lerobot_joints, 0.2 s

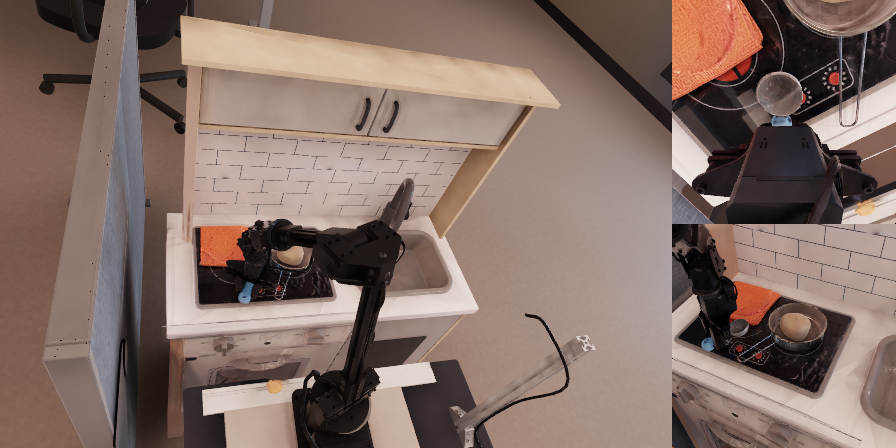R joints 24 15 32 0 44 51, 245 109 36, -3 -1 -100, -47 -88 2, 20. Camera -207 237 764, 61 -33 -72, -20 -94 27
{"j1.pos": 23.7, "j2.pos": 14.7, "j3.pos": 32.0, "j4.pos": -0.3, "j5.pos": 44.4, "j6.pos": 51.0, "grip.pos": 36}

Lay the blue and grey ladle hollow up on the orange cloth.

{"j1.pos": 23.8, "j2.pos": 13.1, "j3.pos": 31.7, "j4.pos": -0.4, "j5.pos": 45.1, "j6.pos": 51.2, "grip.pos": 0}
